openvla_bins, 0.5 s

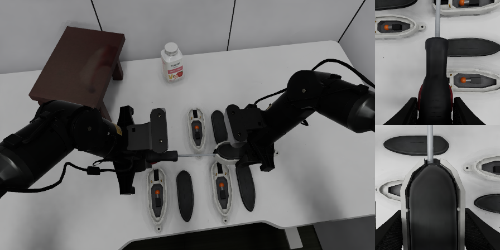R 112 58 602, -40 52 76, -10 -84 53, 50. L -87 64 565, 31 30 90, 8 94 -33, 32. Camera 693, 0 -52 -86

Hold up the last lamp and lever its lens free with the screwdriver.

127 131 130 127 114 134 91 128 134 136 130 142 120 46
